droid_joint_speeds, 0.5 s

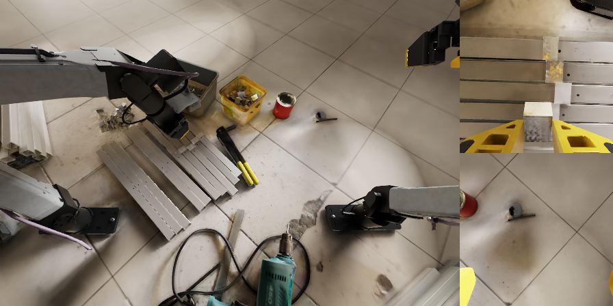R joints -13 76 99 -84 -5 -10, 267 -448 317, 49 -2 -87, -3 -100 1, 94. L joints -47 96 72 -50 1 -2, 247 136 102, 18 -19 -96, -71 -71 1, 18. Camera -77 -4 552, 47 -2 -88, -1 -100 2

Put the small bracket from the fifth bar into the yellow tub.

[0.00, 0.00, 0.00, 0.00, 0.00, 0.00, 0.00, -0.02, 0.23, 0.36, 0.12, -0.01, 0.01, 0.86]
